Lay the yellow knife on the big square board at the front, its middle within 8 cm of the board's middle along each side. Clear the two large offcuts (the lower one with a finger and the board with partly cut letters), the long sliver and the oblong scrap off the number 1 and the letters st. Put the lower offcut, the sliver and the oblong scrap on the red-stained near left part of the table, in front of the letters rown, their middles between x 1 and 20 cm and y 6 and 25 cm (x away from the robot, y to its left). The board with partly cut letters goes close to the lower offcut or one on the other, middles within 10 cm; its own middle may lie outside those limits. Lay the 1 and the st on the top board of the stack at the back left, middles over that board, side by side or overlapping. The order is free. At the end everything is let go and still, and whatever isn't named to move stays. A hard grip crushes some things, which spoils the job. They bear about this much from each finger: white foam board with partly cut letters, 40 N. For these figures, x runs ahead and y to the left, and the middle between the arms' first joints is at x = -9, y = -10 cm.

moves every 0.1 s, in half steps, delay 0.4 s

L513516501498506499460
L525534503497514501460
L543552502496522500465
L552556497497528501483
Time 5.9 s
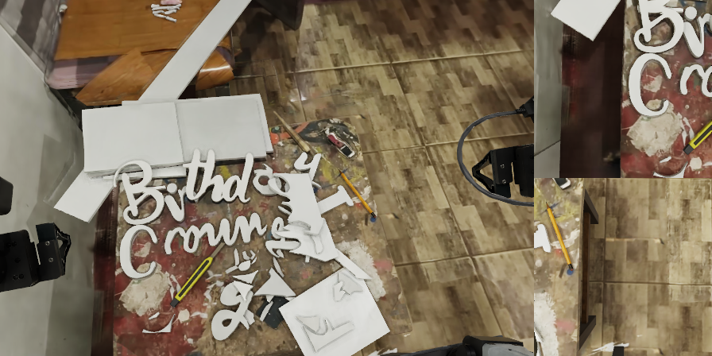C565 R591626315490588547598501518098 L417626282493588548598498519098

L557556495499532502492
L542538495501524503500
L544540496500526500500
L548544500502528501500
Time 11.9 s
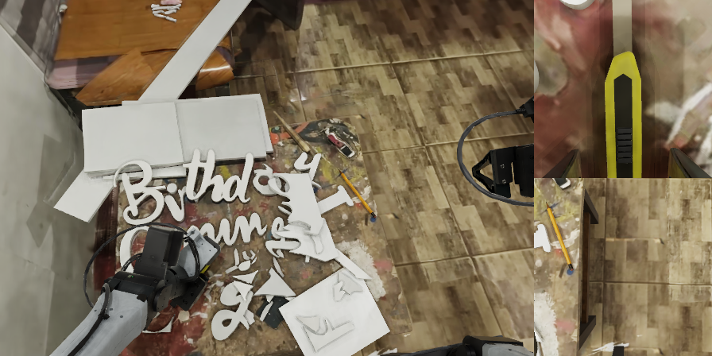C565 R591626315490588547598501518098 L462700286520594527580500440043

L499504497
L499504497
L499502497
hold
L499502497497500501495
L499502497497500501495
L499502497497500501492
L499502497497500501492
L499502497497500501492
L499500497497500501492
L499500497497500501492
L499500497497500501492
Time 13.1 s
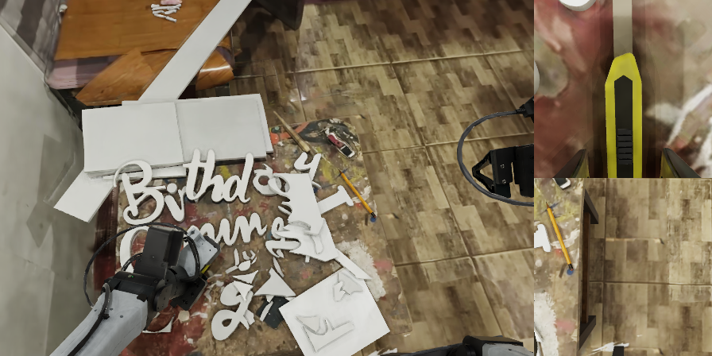C565 R591626315490588547598501518098 L462700286520594527580500440032

L499500497497500501492
L500500496497500501492
L500500496497500501492
L500500496497500501493
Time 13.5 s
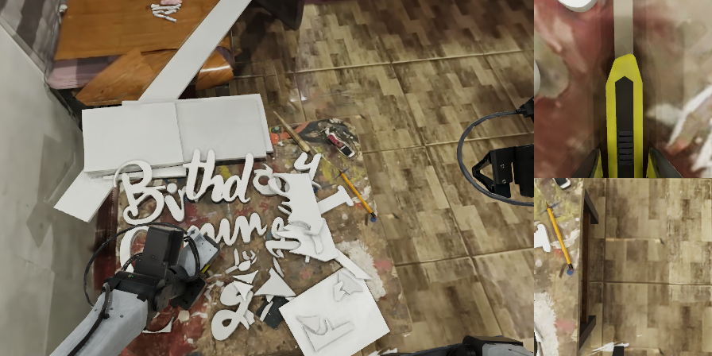C565 R591626315490588547598501518098 L462700286520594527580500440021

L500500496497500501495
L500500496497500501495
L501482507505500498506
L505464522512500497500
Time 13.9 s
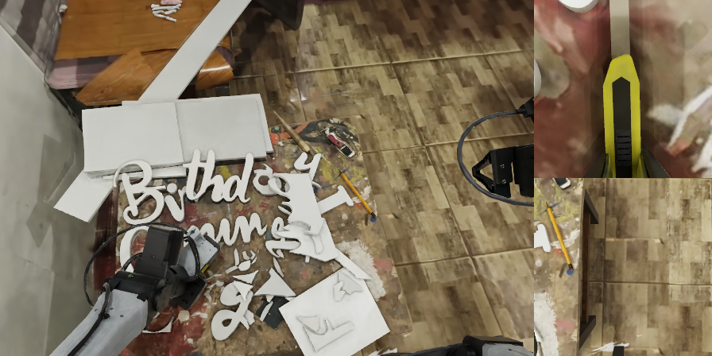C565 R591626315490588547598501518098 L462700286520594527580500440015

L510418518512502497500
L515374516514500498500
L546376525520510494500
L572402531523516493500
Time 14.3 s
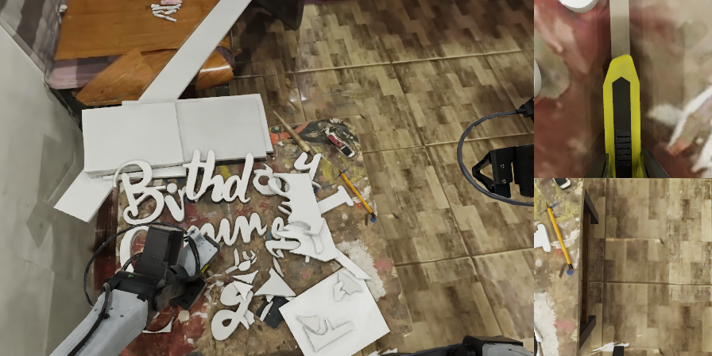C565 R591626315490588547598501518098 L462700286520594527580500440015

L584440508511520494500
L559458505509512495500
L561464510509510495500
L571470508507512494500
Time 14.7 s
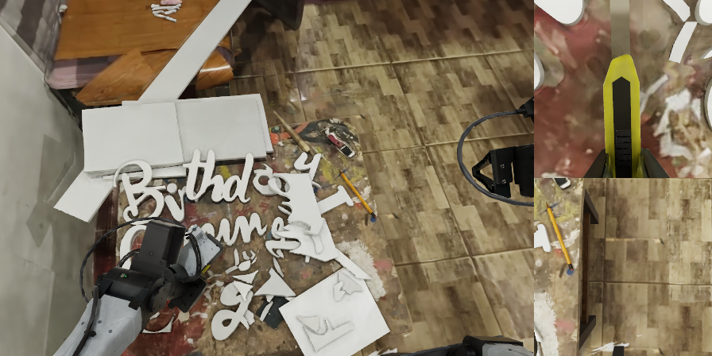C565 R591626315490588547598501518098 L468687284522594527576501435015

L587472502505518494500
L567474507505512494500
L569472508505512494500
L579472505505514494500
